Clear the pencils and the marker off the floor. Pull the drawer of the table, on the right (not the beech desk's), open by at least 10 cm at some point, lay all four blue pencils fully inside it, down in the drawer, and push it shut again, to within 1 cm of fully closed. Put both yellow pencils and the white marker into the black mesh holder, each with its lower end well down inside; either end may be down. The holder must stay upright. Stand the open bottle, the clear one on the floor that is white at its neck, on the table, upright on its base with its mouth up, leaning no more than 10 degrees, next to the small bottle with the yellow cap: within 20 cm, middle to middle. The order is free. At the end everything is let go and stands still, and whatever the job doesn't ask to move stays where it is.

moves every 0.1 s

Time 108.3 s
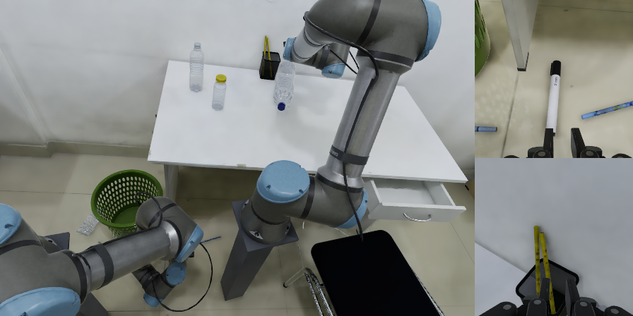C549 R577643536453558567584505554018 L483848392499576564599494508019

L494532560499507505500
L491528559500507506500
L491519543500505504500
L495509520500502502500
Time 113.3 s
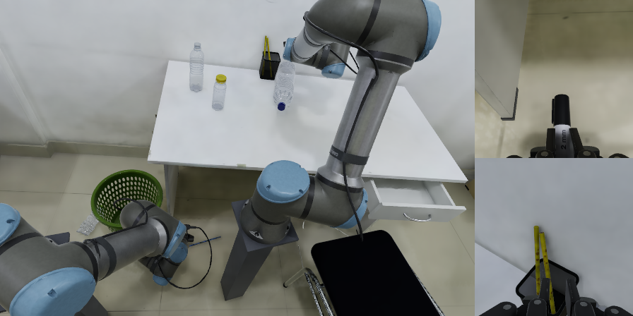C549 R577643536453558567584505554018 L482859414496576565600502504016

L525447451505494514490
L522444453507495513490
L511467474505498507490
L502491492
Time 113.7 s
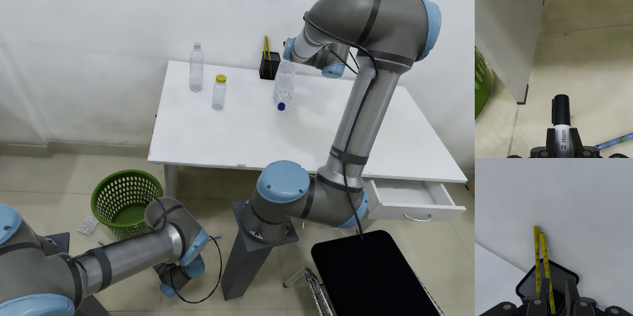C549 R577643536453558567584505554018 L488843401483570569599514510016

hold
L499502498
L499502498
L499501499
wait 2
L500499500499500500490
L502497501496499501490
L506492502493498502490
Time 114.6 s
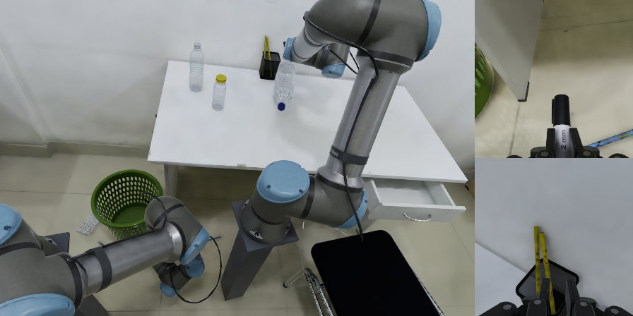C549 R577643536453558567584505554018 L488843401482572567598516510016

L510485503490497503490
L509478499487496504490
L506470495483494505490
L501461488481493506490
